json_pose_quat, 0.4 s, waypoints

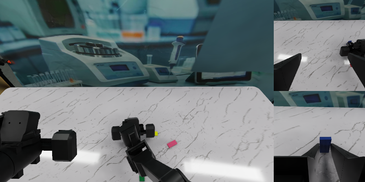R 526 17 29, 90 8 -44, 8 -100 -1, 20. L 352 220 276, 75 -1 -66, -1 -100 0, 86. Camera 182 -11 619, 69 1 -72, 1 -100 -1
{"right": {"position": [0.526, 0.017, 0.029], "rotation": [0.028, -0.846, -0.033, -0.531], "gripper": 0.020}, "left": {"position": [0.352, 0.220, 0.276], "rotation": [0.005, 0.910, -0.005, 0.414], "gripper": 0.086}}

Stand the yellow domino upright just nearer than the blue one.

{"right": {"position": [0.526, 0.017, 0.035], "gripper": 0.036}}
